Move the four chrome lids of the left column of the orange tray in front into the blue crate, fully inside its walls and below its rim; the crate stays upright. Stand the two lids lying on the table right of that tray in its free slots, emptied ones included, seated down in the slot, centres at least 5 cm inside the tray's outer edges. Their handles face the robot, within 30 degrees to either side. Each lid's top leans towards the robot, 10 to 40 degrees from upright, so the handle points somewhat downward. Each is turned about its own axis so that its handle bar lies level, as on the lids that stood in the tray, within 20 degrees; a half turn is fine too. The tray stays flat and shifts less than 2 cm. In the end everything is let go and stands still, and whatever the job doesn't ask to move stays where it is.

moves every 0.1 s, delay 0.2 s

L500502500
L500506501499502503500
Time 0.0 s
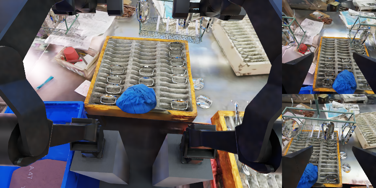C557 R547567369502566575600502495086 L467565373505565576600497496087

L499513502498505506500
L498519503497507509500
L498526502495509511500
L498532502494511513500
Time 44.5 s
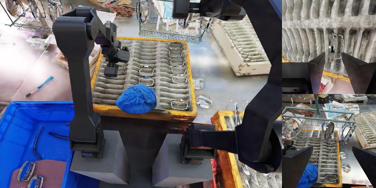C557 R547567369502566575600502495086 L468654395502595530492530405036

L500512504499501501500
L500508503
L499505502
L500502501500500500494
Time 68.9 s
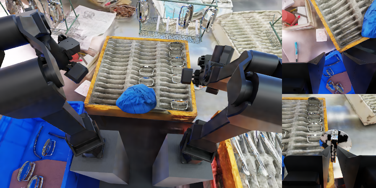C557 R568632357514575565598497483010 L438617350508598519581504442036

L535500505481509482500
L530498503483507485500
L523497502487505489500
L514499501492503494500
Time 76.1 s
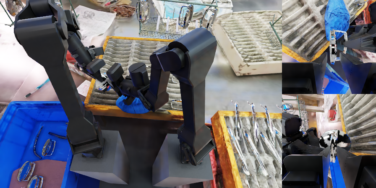C557 R465629349420532550528595484010 L459629350543585469562448442023

L500500500500500500492
L500500499499500500495
L500500500500500500493
L500500500500500500495
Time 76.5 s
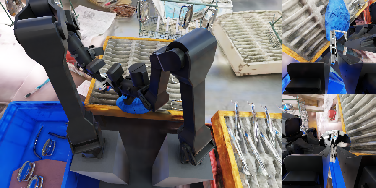C557 R465629349419532550527595484010 L459629350543585469563448442011

L501500499500500500495
L500500500500500500504
hold
hold
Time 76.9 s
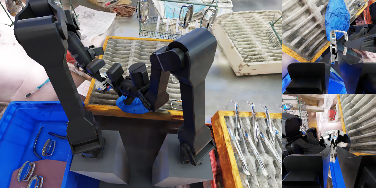C557 R465629349419532550527595484010 L459629350542585470563448442011

hold
hold
R500500500500500500523
R501500500500501500523
R502499498500500500516
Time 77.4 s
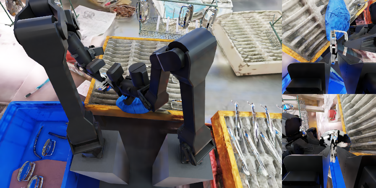C557 R465629349419532550527595483016 L459629350543585469563448442011

R504499497
R505499498
R504499498
R504499498
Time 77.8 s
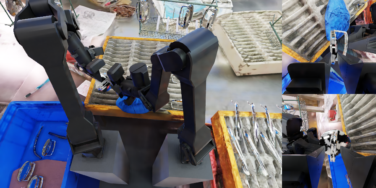C557 R466628348420532550527595484032 L459629350543585469563448442011

R504500497
R504500497
R504498498
R504499498
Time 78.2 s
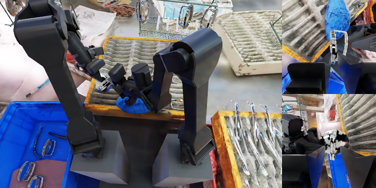C557 R468628347420532550527595483032 L459629350543585469563448442011

R505499498
R505499497
R504499497
R503499498
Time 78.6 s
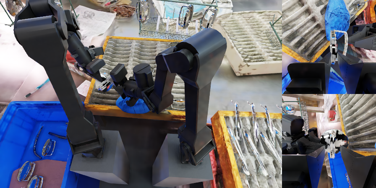C557 R469627346420532550527595483032 L459629350543585469563448442011

hold
hold
hold
hold
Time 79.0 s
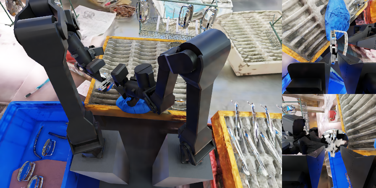C557 R470627346419532550527595483032 L459629350543585469563448442011

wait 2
R502501503500501499500
R508502511499504498500
R517504522499507496500
R527505531499510495500
R538507538498513493500
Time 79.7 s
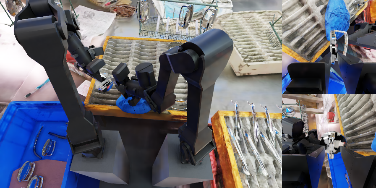C557 R473628350423535553529594481032 L459629350543585469563448442011

R548507542498515492500
R558506544497517491500
R569506543495520490500
R578505539494521490500
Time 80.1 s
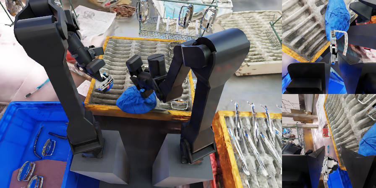C557 R493631365439544566534590471032 L459629350543585469563448442011

R586504531493521491500
R592503522492521491500
R594501512491521492500
R593499501490521493500
